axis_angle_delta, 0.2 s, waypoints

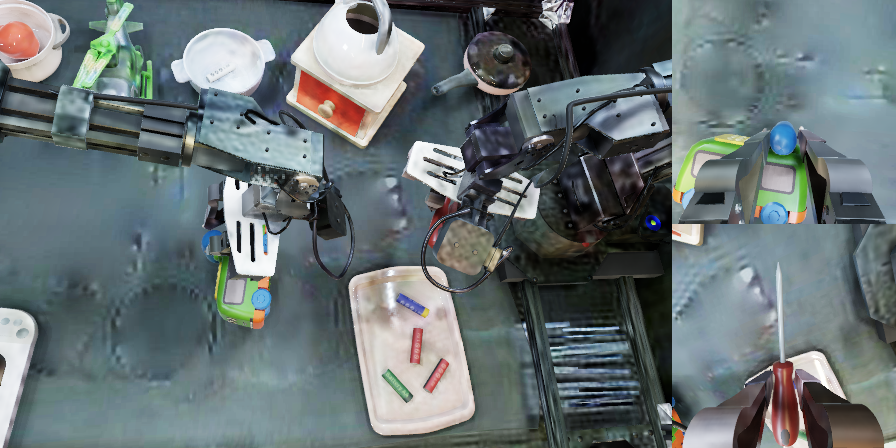R -24 -250 142, 0 1 -100, -37 -93 -1, 16. L -48 37 101, -3 40 -92, 100 3 -1, 22. Camera -253 3 713, 33 -18 -92, -7 -98 17

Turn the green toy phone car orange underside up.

right position: 0.0 0.0 -0.1; rotation: -0.72 0.19 -0.67 0.1; gripper: 0.0
left position: 0.1 0.3 0.5; rotation: -0.99 0.15 -0.04 19.9; gripper: 0.0
